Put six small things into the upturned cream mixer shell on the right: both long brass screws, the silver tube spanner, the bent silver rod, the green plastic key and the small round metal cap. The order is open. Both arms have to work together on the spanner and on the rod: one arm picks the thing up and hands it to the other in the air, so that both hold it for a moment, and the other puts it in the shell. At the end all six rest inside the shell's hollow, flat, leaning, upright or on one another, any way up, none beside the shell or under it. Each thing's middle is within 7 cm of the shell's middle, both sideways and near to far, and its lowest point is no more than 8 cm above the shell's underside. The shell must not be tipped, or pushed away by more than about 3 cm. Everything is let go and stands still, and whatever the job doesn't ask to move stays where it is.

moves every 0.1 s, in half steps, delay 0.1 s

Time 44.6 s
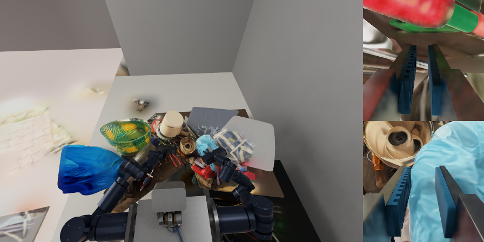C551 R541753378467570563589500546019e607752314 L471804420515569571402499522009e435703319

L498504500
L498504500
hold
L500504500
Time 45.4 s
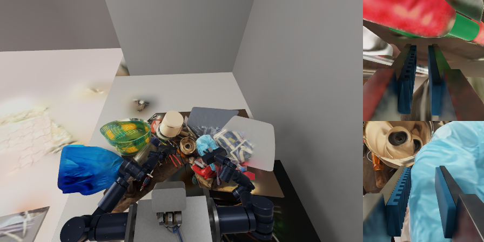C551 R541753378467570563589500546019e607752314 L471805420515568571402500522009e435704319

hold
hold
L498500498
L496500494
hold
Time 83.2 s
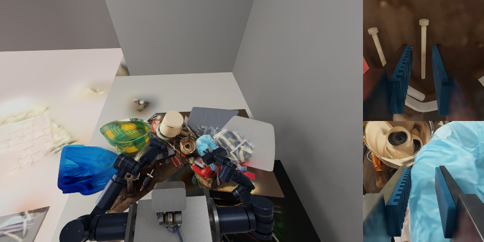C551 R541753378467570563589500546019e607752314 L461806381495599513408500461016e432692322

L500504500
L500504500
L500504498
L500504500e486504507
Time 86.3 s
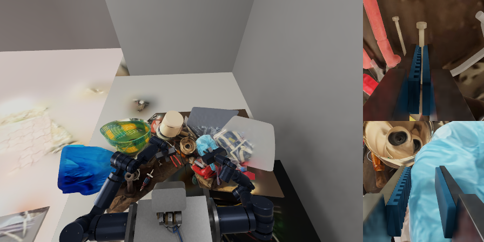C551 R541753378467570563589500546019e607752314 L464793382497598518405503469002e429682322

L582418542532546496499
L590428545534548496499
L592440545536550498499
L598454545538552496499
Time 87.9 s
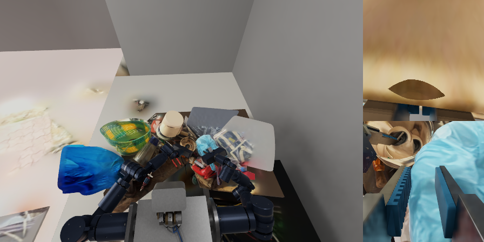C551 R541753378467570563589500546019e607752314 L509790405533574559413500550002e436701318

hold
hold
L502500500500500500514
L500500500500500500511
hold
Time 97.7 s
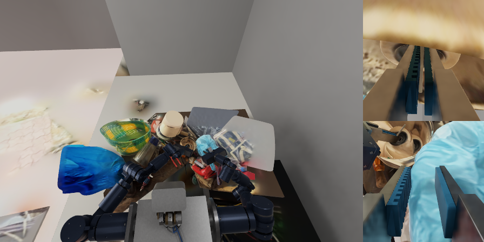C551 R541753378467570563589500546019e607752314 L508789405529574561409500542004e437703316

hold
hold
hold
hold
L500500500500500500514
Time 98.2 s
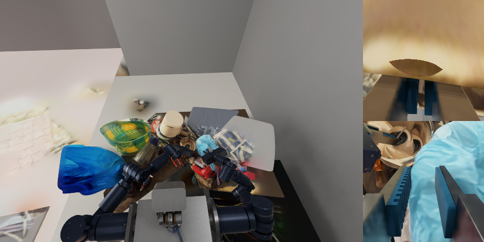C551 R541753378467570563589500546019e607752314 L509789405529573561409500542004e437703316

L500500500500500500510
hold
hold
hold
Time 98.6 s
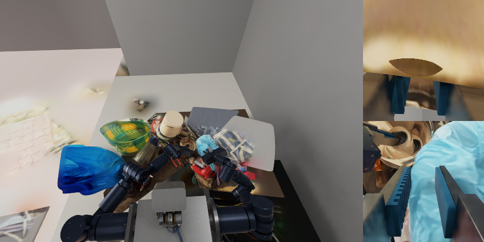C551 R541753378467570563589500546019e607752314 L509789405529573561409500542015e437703316

hold
L500476498
L498452498
L488422495
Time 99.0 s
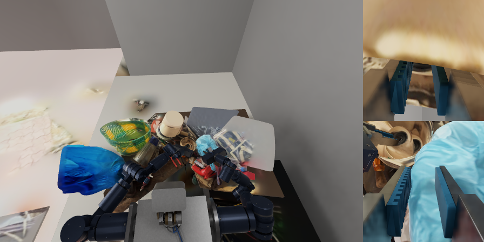C551 R541753378467570563589500546019e607752314 L508786404528574561409500542015e437698317

L478400491
L445406481500508502512
L414424469496512504512
L410434465494512504513
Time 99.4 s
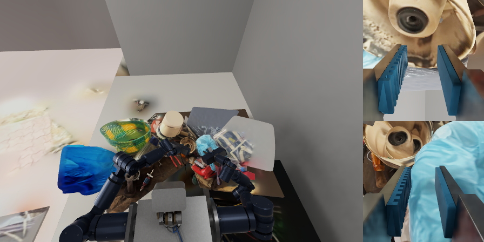C551 R541753378467570563589500546019e607752314 L500770399530576558411500546025e430674319

L408446467494512504510
L433462476496508502507
L456474490498504500500
L480486495
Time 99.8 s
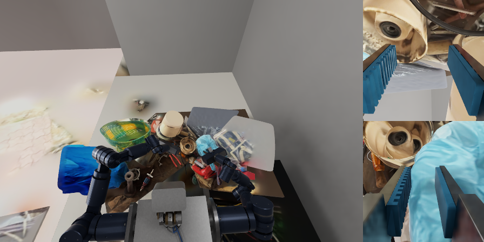C551 R541753378467570563589500546019e607752314 L482760393532579553415500553041e413657320

L496496498
hold
hold
hold
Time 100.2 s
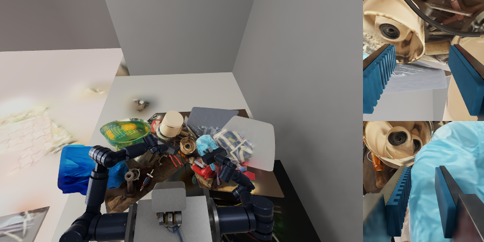C551 R541753378467570563589500546019e607752314 L481759393533578553415500552041e410655320

hold
hold
hold
hold
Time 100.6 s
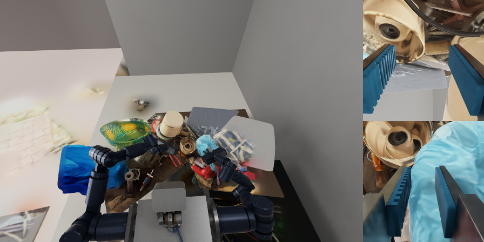C551 R541753378467570563589500546019e607752314 L481759393533578553415500552041e410655320

hold
hold
hold
hold
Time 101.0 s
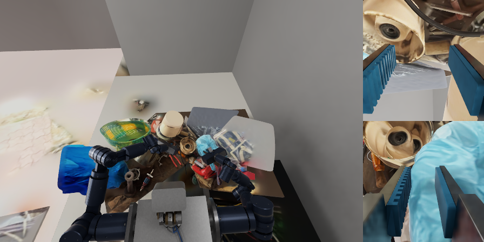C551 R541753378467570563589500546019e607752314 L481758393533578553415500552041e410655320

hold
hold
hold
hold
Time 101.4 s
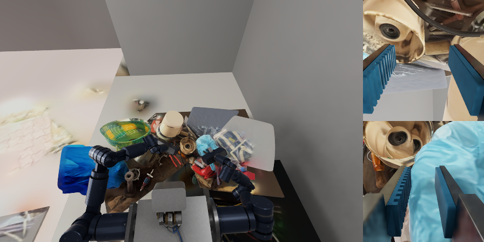C551 R541753378467570563589500546019e607752314 L481758393533578553415500552041e410655320

done
